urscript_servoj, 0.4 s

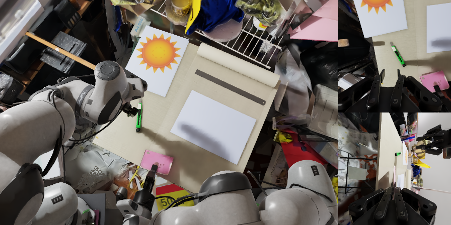R joints 95 40 2 -117 -60 100 69, 163 66 49, 89 -27 -37, 35 -12 93, 3. L joints 27 -2 -57 -149 -3 148 7, 380 174 120, 0 0 -100, -57 -82 0, 43. Camera 3 14 1207, 32 -1 -95, -3 -100 0
servoj([1.6573, 0.7000, 0.0408, -2.0409, -1.0519, 1.7513, 1.2055]) # right
rq_move(246) # right
servoj([0.4722, -0.0349, -0.9918, -2.6089, -0.0442, 2.5823, 0.1174]) # left
rq_move(132) # left

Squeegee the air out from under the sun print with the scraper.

servoj([1.6413, 0.6627, 0.0252, -2.0756, -1.0786, 1.7664, 1.1821]) # right
rq_move(255) # right
rq_move(133) # left
